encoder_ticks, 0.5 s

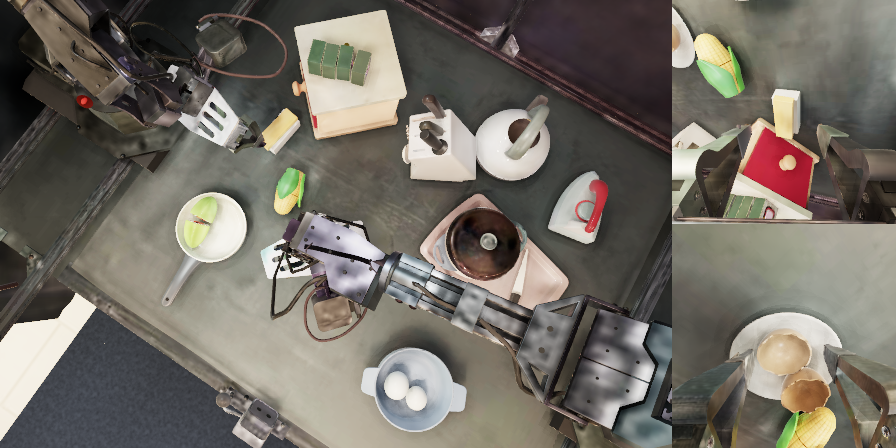R joints 6 44 -24 0 69 -133, -58 66 25, 0 1 -100, -76 65 0, 55. L joints -13 -32 65 37 49 -117, 42 264 91, 35 -32 -88, 18 94 -27, 62. Camera -101 1 726, 14 9 -99, 53 -84 0
2118,2545,1777,2051,2832,531,55,1897,1684,2793,2464,2607,714,62

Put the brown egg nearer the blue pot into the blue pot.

2118,2548,1777,2051,2832,532,30,1897,1684,2793,2464,2607,714,62
